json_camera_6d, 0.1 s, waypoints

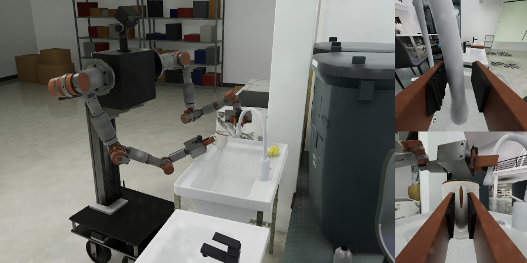R 76 43 1909, 90 -42 14, 29 31 -91, 12. L 217 -39 1824, -6 44 -90, -100 -2 5, 28. Base. Camera 808, 0 -94 -34
{"right": {"position": [0.076, 0.043, 1.909], "rotation": [-0.339, -0.851, -0.401, 0.289, 0.311, -0.905], "gripper": 0.012}, "left": {"position": [0.217, -0.039, 1.824], "rotation": [-0.005, -0.897, -0.443, -0.998, -0.021, 0.052], "gripper": 0.028}, "base": [0.000, 0.000, 0.000]}

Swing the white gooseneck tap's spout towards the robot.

{"right": {"position": [0.077, 0.044, 1.911], "rotation": [-0.341, -0.851, -0.399, 0.289, 0.309, -0.906], "gripper": 0.000}, "left": {"position": [0.189, -0.031, 1.801], "rotation": [0.006, -0.897, -0.441, -1.000, -0.009, 0.004], "gripper": 0.027}, "base": [0.000, 0.000, 0.000]}
